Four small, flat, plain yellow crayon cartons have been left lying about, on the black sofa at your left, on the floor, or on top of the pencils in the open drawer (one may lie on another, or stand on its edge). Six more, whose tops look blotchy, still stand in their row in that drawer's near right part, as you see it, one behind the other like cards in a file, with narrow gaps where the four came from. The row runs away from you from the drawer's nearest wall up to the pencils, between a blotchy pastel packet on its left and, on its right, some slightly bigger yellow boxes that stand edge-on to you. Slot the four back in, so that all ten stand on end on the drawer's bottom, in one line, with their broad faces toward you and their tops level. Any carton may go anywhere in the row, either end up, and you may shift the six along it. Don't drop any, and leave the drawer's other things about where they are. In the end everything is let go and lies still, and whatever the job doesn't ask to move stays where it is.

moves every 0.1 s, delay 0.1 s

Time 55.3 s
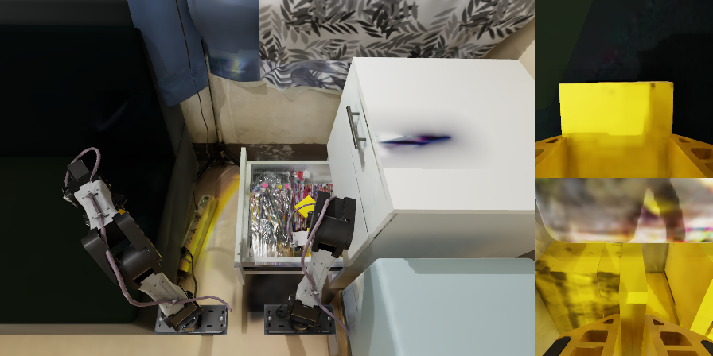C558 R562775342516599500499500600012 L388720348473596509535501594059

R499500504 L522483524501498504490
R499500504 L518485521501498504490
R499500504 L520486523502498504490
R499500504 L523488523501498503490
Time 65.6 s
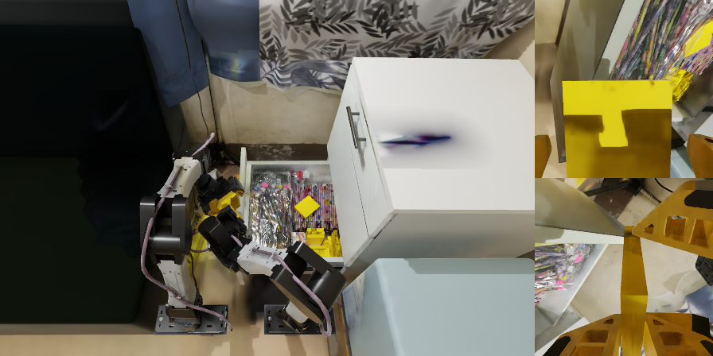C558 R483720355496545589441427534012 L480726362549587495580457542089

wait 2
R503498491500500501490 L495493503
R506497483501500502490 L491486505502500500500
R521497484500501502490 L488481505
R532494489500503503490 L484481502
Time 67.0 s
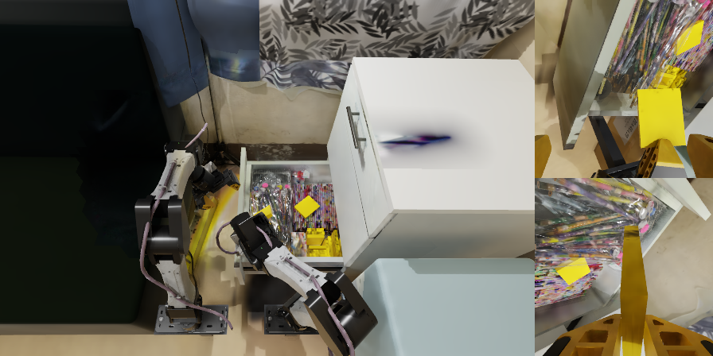C558 R512725349511566574448440562012 L476717363549587495580456541090

R513488508494506511490 L493497500
R513494506492505509490 L492498499499499501500
R519498506489506508490 L492498499
R516496507492506506490 L492500500
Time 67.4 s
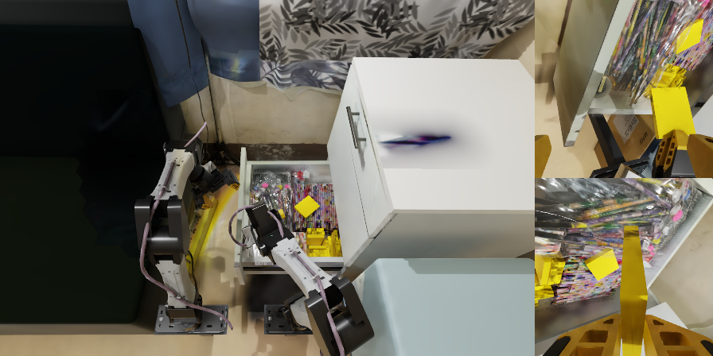C558 R522726349515577562459448575012 L476716363549587495580457541090

R517499507491505506490 L491501499
R522501506488506506490 L490500499
R530503507486509506490 L489500499
R530503508486508507490 L489499500
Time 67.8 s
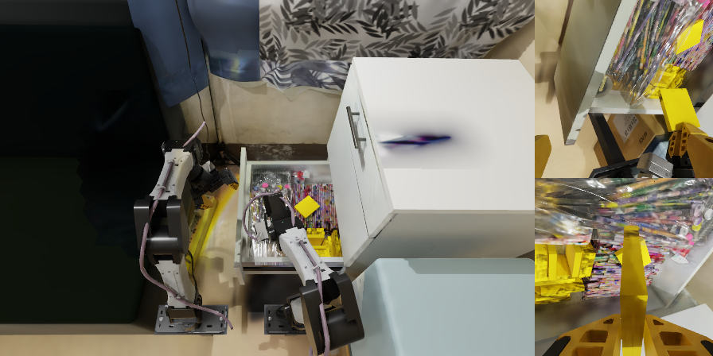C558 R533730348520587546470461587012 L475716363550587495580457542090

R530505508486508507490 L488499500
R530507509486508507490 L487500500
R529510508485508506490 L487500500
R529512508485508506490 L487501500
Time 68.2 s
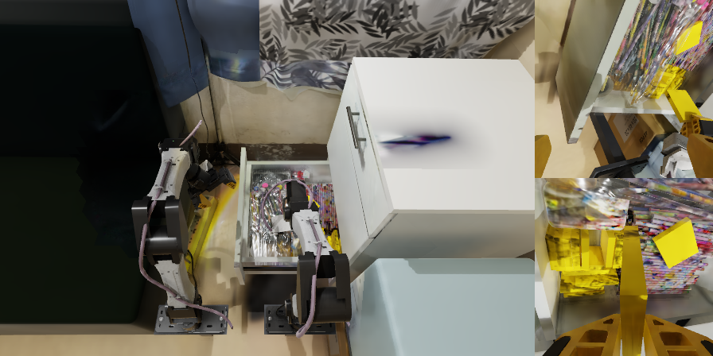C558 R546735348521595524485479597012 L473715363550587496580456542090

R528515508486508505490 L487500500
R526517508488507505490 L488501500
R520514507491505504490 L489502500
R513513507495503503490 L490503500
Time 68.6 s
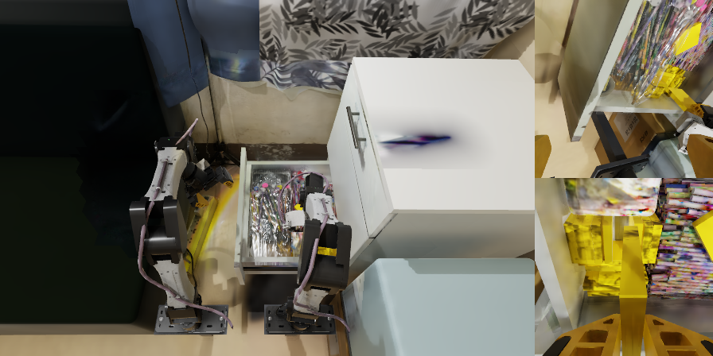C558 R556742348519598505496496600012 L471713363550587496580456541090

R508512508498501502490 L491503499
R506512508 L491504499
R505510508501500502490 L491505499
R504508507 L491505500
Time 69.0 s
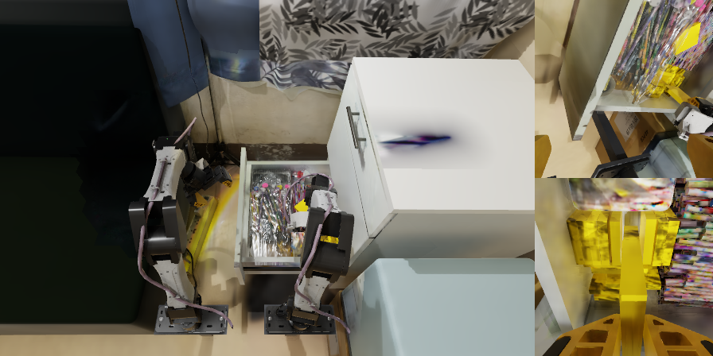C558 R558747348518598501498500600012 L471713363550587497580456541090

R502508505500500502490 L492505500
R502508504 L492505500
R502508503499500502490 L492505499
R502508503 L492506499
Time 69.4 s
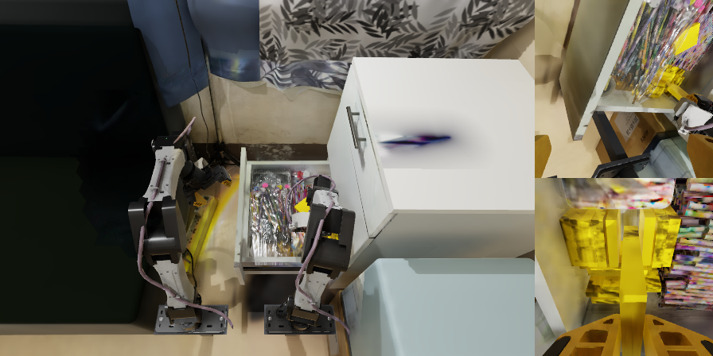C558 R560750349518598500499501600012 L470712363550587497580456541090

R501507504 L494506500
R500504505 L496506500
R500501504 L496505500
R499500504 L496506500
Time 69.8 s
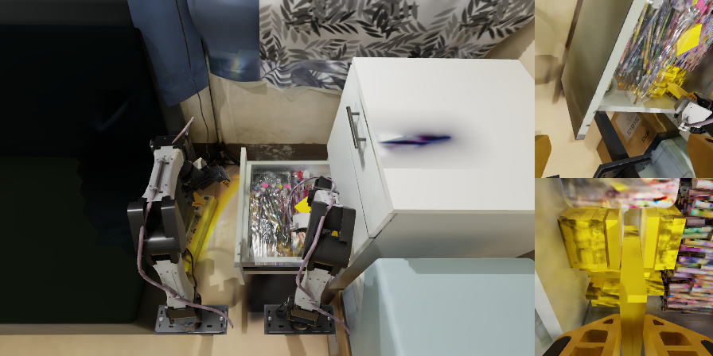C558 R560751348517598499499502600012 L469712363549587497580456541090

R499500504 L497505500
R499500504 L499503500
R500500504
R500499504
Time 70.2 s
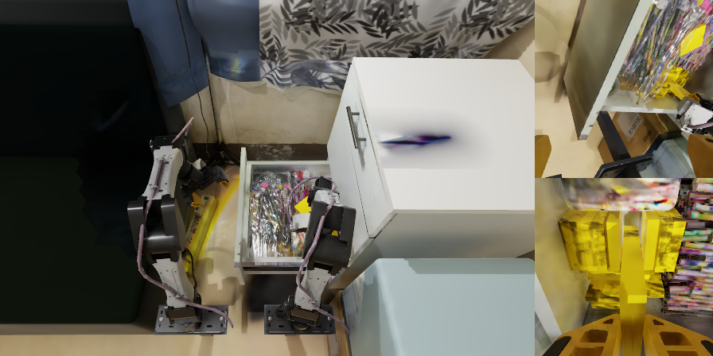C558 R560752349516599499498502600012 L468713363549587495580457542090

R501498503
R501498503
R501499502
hold
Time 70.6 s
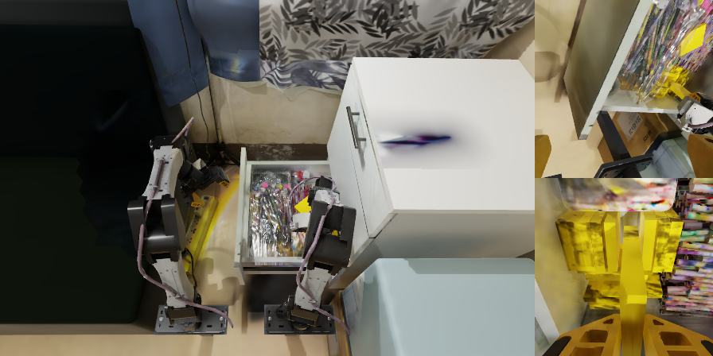C558 R560751349516599499498501600012 L468714363549587495580457542090

hold
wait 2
R501505500
R502510499
R502515497
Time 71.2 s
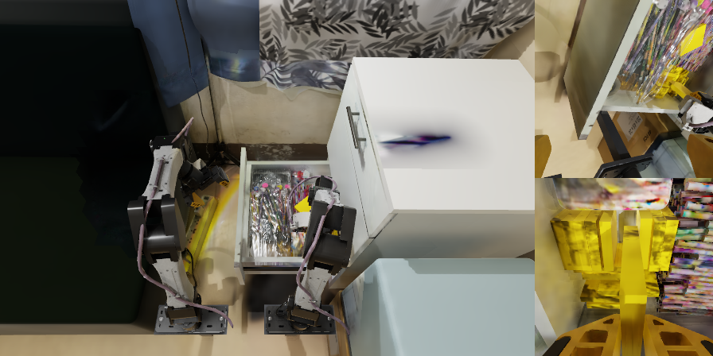C558 R561752351516599501499499600012 L468713363549587495580457542090

R501518493
R499515490496500501490
R498511487496500501490
R497507487496500501490
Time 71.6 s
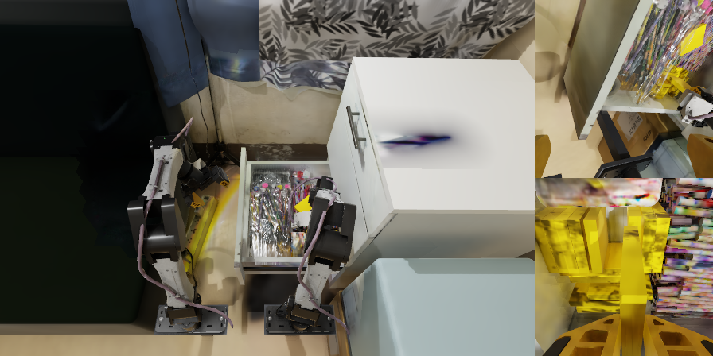C558 R562755352517599502499498600012 L468713363549587495580457542090

R497506487496500501490
R497506487496500501490
R497506487496500501490
R497510489497500501490
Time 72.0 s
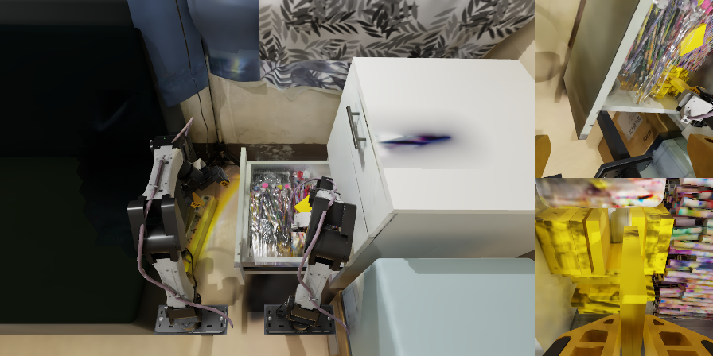C558 R561756351516599501499499600012 L468713363549587495580457542090

R498513493
R499517496
R499519498
R499521497
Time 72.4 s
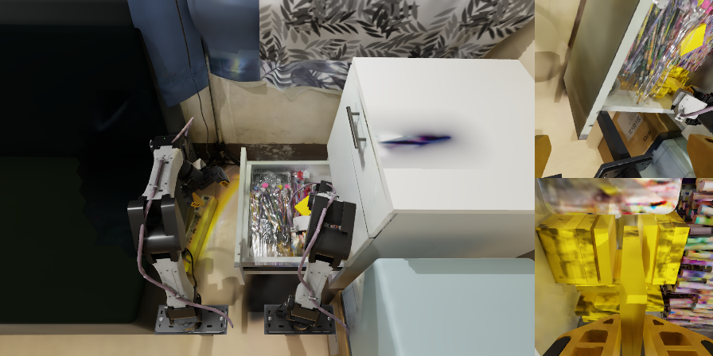C558 R561760350516599500499500600012 L468713363549587495580457542090

R499521497
R499526496
R499530497
R499528495
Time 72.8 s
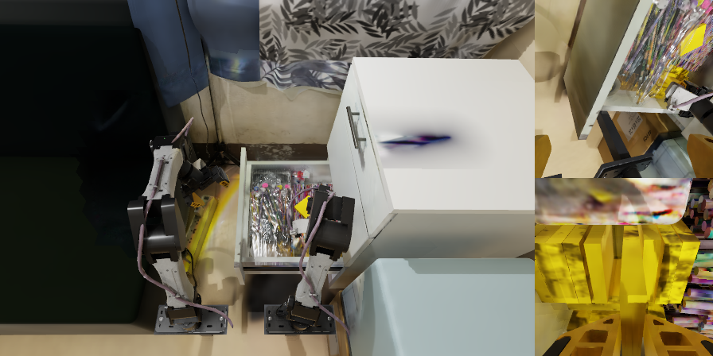C558 R561769350516599501499499600012 L468713363549587495580457542090

R498525494
R497511507500500500490
R495501518501500500490
R496496524
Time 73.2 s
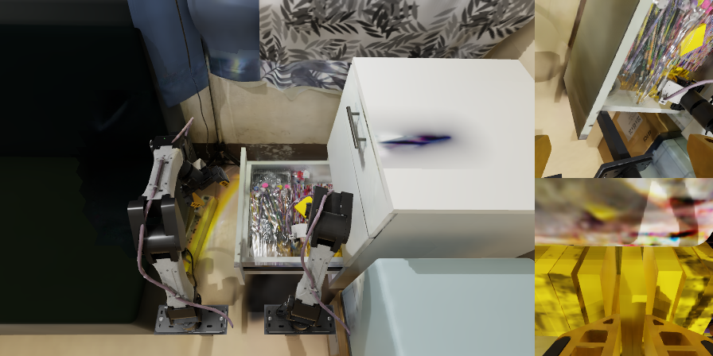C558 R561775349516599498499502600012 L468713363549587495580457542090

R497494527504501499490
R497497518 L514505503501502500500
R497496516503501499490 L527510507502503500500
R499498507502500499490 L538516509504506501500
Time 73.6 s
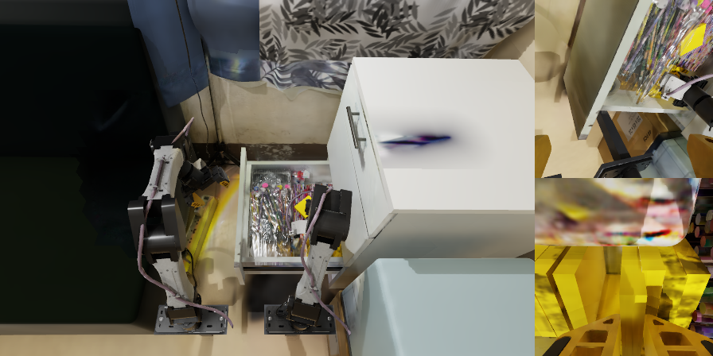C558 R561775352516599499499501600012 L471714365548587497581457539090

R501500500 L542520507504509502500
R501501496500500500490 L532520501502507502500
R500501496 L528521501503509504500
L528522502506512505500
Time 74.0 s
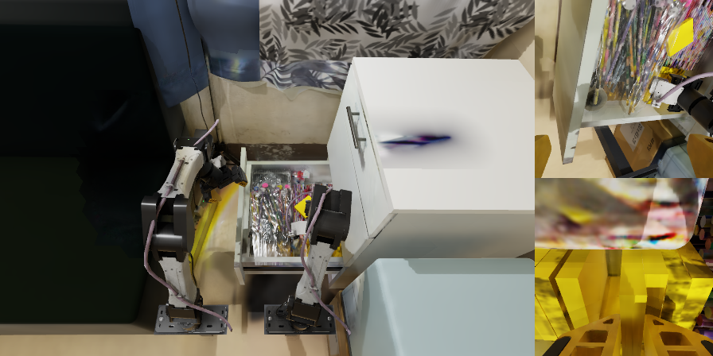C558 R561775352516599499499501600012 L484717368547588499585455526090

L531524503508515506500
L532525501509516507500
L531526502510517508500
L530526503510518508500
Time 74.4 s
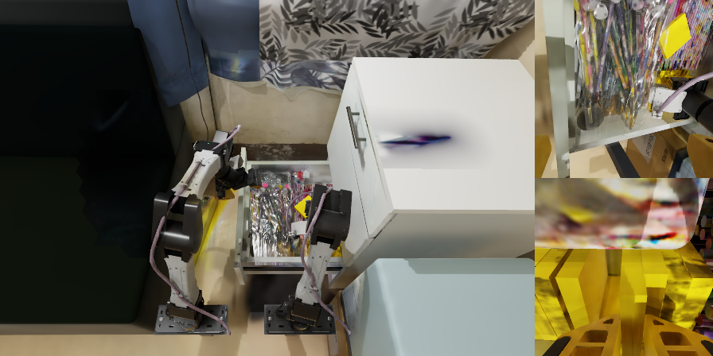C558 R561775352516599499499502600012 L496722372543590503590457507090

L529527503510518508500
L528527504511518508500
R500498500501500499514 L528526504512518508500
R500498500501500499511 L528526503512519508500
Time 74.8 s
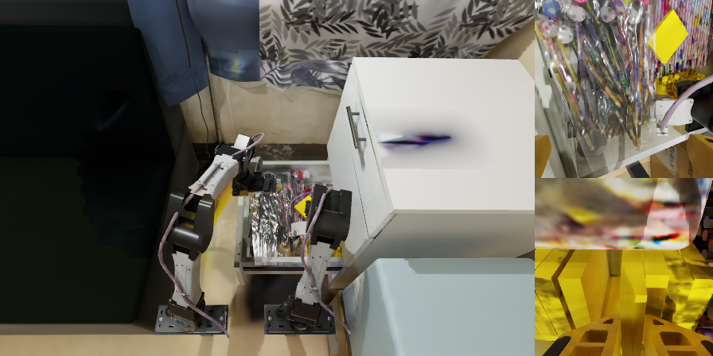C558 R561775351516599498499502600013 L507728375540592508591462484090

R501487504502500499508 L528527503512519509500
R502475510504500499500 L528528503512519509500
R504462515506500498500 L528526505512519509500
R505454519507500498500 L528524507513519508500
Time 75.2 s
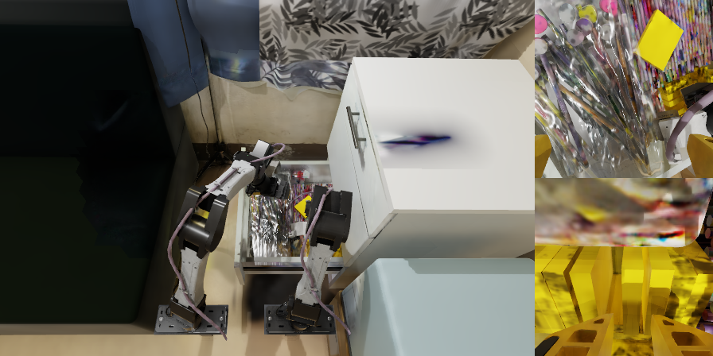C558 R561771351516599498499502600023 L518736376536593511588471462090

R500458506504500499500 L528521510514518507500
R496464493502500499500 L528517512515518507500
R495475490 L521510510512514506500
R492477482 L520510510512513505500
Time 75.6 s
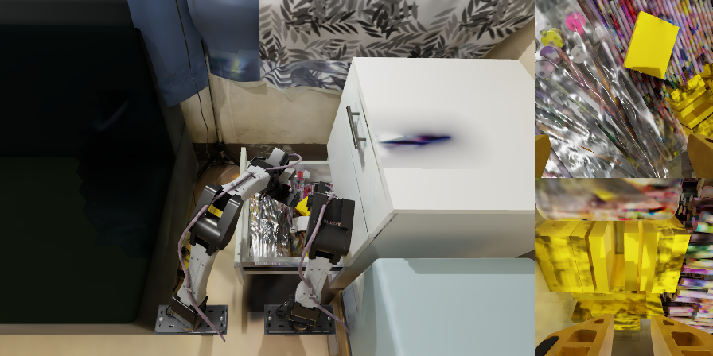C558 R560760349516599500499500600023 L527743378533593516581481444090

R490474477 L521511512513514505500
R490473478 L520511510512513505500
R490471481502501499507 L525516508511513505500
R489471477501501499507 L529519510511513505500
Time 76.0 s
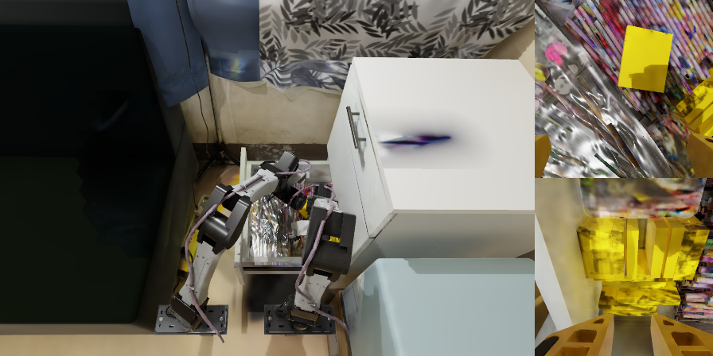C558 R558752341516599499499501600025 L534747381532592521574489433090

R490475478 L528517511510512504500
R491474481 L528520510508509504500
R491476479 L529520511507506503500
R491477479 L529520512506505502500
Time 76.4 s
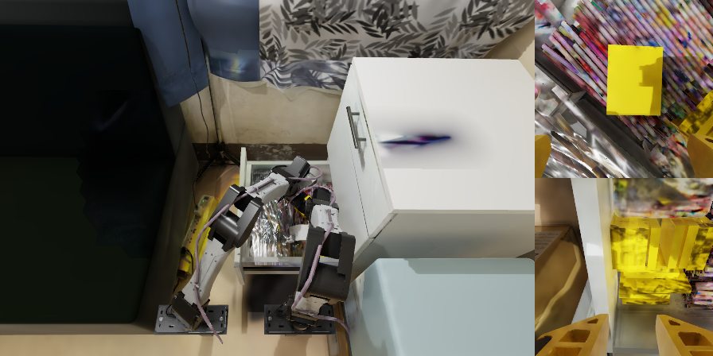C558 R555743333516599499499501600029 L544753384532592524567496426090

R493483487 L521515507505503502500
R494486489 L515514506504502501500
R494488488 L512512507504501500500
R494488488 L512513508503501500500
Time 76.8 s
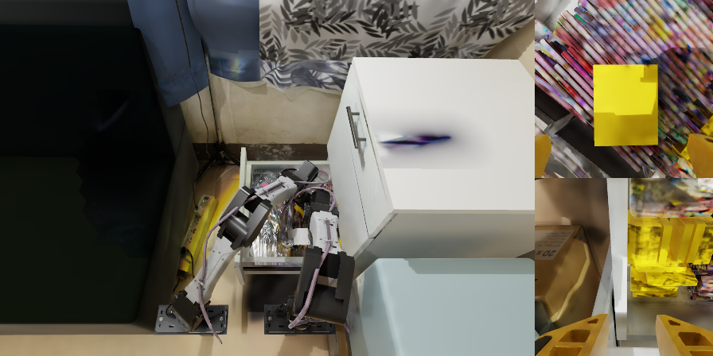C558 R554737328516599500499501600029 L549759385532591525565498424090

R495489491 L511513505
R496491493 L510511503
R496493493 L509509501
R496493494 L508508502
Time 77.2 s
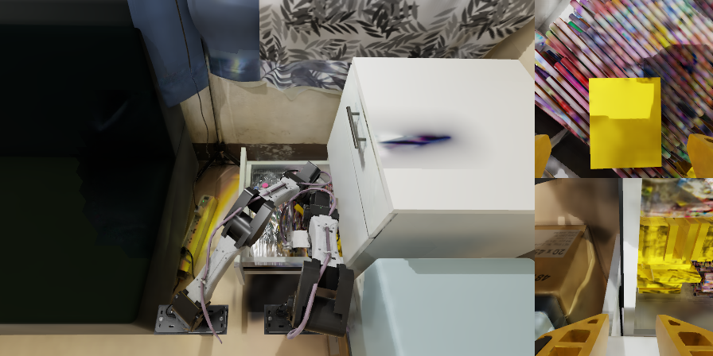C558 R553734326516599500499500600029 L552763386532591525564498423090

R496493494 L508508502
R497493494 L507509503
R497494496 L506507502
R498495498 L505505502
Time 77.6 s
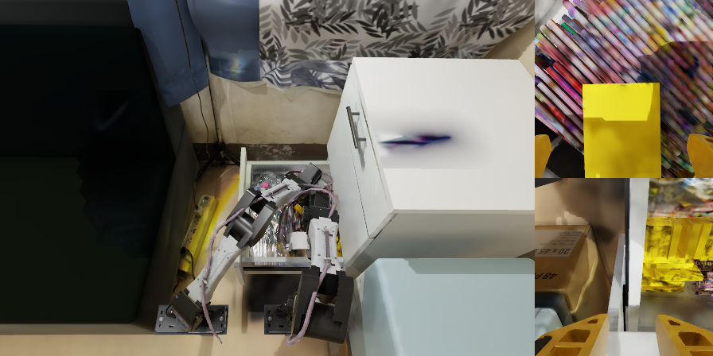C558 R552733324516599500499500600029 L553765387532592524564498423090

R498497499 L505502502
R498497500 L505500502
R498497500 L504501501
R498498500 L503501501
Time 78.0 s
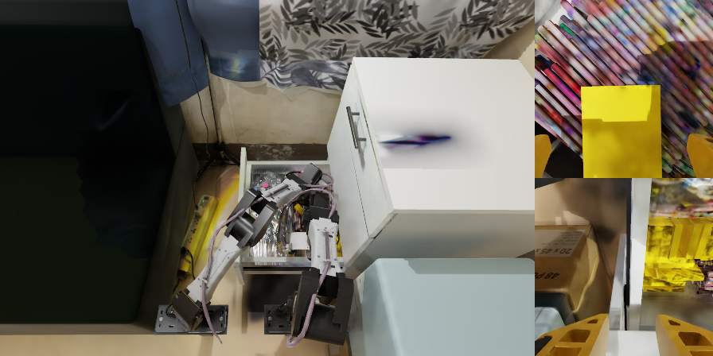C558 R552732323516599500499501600029 L554765387532591525564498423090

R500498500 L503502501
L501502500
hold
hold
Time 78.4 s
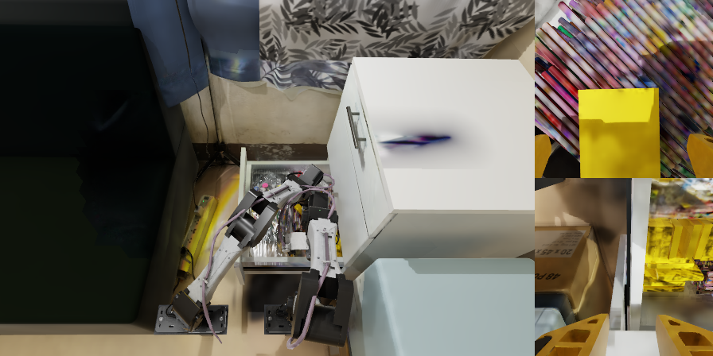C558 R551732323516599500500500600029 L554766387532591526564500423090

hold
hold
L500507500500499500500
L500515500
L499515498
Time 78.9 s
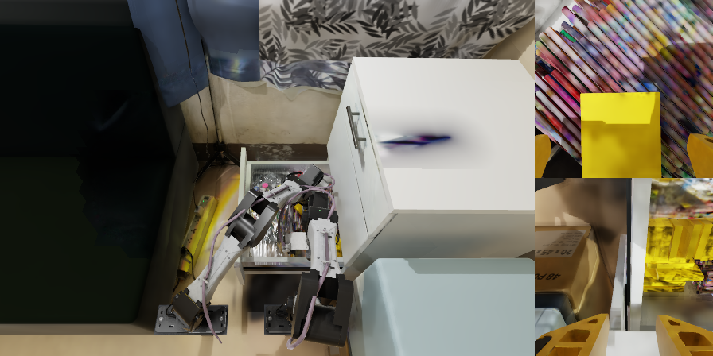C558 R551732323516599500500500600029 L555766388533590528565500424090

L497513496
L497507496
L498504497
L497504497
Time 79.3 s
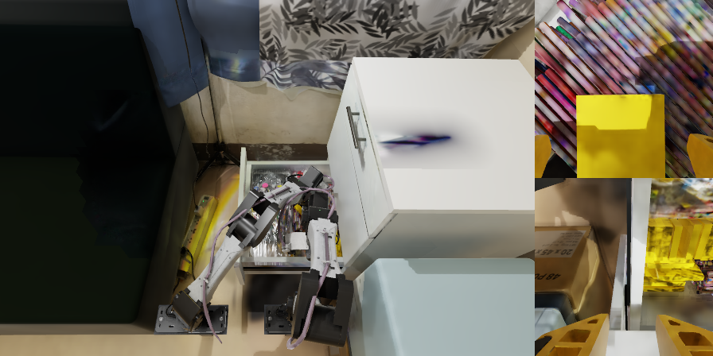C558 R551732323516599500500500600029 L555769388532591527565500424090

L497504497
L502506502501500500500
L508508508502500498500
L507511507
L506509506
L505501505
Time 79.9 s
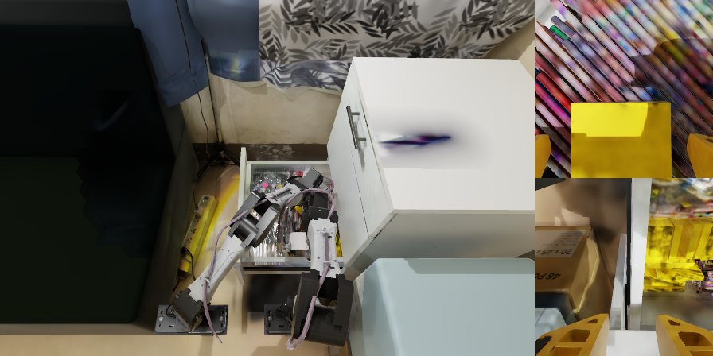C558 R552732323516599500500500600029 L555774388532591527565500424090

L506494507502500498500
L503498502501500499500
L498505497499500501500
L497506496
